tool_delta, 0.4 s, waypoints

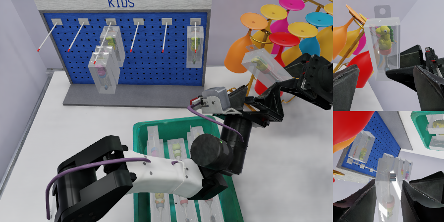R 251 435 454, -37 78 50, -43 33 -84, 30. L 181 423 420, 29 -44 85, 59 -61 -53, 82. Camera 751, -3 76 65, 100 4 0

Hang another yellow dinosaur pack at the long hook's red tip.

R496504496497498501486 L500500500500500500499
